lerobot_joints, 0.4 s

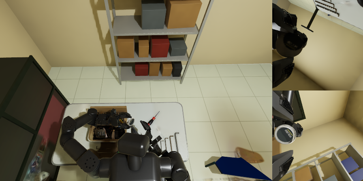R joints 34 -22 27 -143 -21 -7 5, 323 1 346, 78 56 29, 63 -69 -35, 82. L joints -87 53 -116 -85 177 69 -18, 343 31 316, -14 -99 9, 50 0 87, 68. Camera -112 -24 1392, 57 2 -82, 0 -100 -2
{"right_j1.pos": 34.2, "right_j2.pos": -21.8, "right_j3.pos": 26.7, "right_j4.pos": -142.9, "right_j5.pos": -21.1, "right_j6.pos": -7.4, "right_j7.pos": 5.2, "right_grip.pos": 100, "left_j1.pos": -87.1, "left_j2.pos": 53.1, "left_j3.pos": -115.6, "left_j4.pos": -85.4, "left_j5.pos": 177.0, "left_j6.pos": 69.3, "left_j7.pos": -18.0, "left_grip.pos": 82}

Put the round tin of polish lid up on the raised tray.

{"right_j1.pos": 34.2, "right_j2.pos": -21.8, "right_j3.pos": 26.8, "right_j4.pos": -142.8, "right_j5.pos": -21.2, "right_j6.pos": -7.6, "right_j7.pos": 5.3, "right_grip.pos": 100, "left_j1.pos": -87.5, "left_j2.pos": 53.0, "left_j3.pos": -115.6, "left_j4.pos": -85.5, "left_j5.pos": 177.0, "left_j6.pos": 68.9, "left_j7.pos": -18.0, "left_grip.pos": 69}
